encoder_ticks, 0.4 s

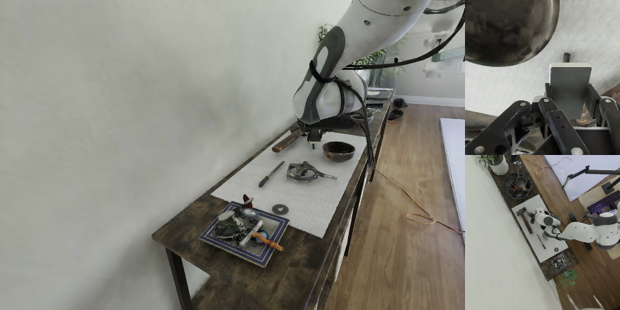R joints 4 53 -37 -105 35 170 19, 587 -422 55, 18 -45 -88, 93 38 -1, 37. Camera 384 427 408, 50 -74 -45, -84 -53 -7
2098,2651,1630,850,2449,3982,2262,37

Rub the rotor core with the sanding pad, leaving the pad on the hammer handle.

2109,2652,1618,850,2448,3976,2281,0
